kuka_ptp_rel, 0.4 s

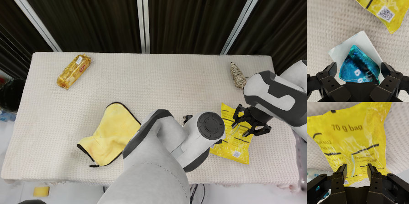R joints -7 19 -6 -124 13 123 -30, 465 -327 91, -29 23 -93, -62 -79 0, 40. L joints -58 25 15 -127 -1 156 -10, 429 -129 58, 13 1 -99, -97 -20 -13, 85. Camera 252 -5 849, 37 2 -93, 8 -100 0

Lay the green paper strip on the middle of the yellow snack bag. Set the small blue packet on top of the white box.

R: PTP_REL {A1 0.00, A2 -4.25, A3 -0.21, A4 0.59, A5 -1.10, A6 -4.67, A7 1.25}
R: GRIP(39.6)
L: PTP_REL {A1 -1.06, A2 -4.20, A3 1.08, A4 -0.46, A5 1.51, A6 -3.68, A7 -0.91}
L: GRIP(84.9)
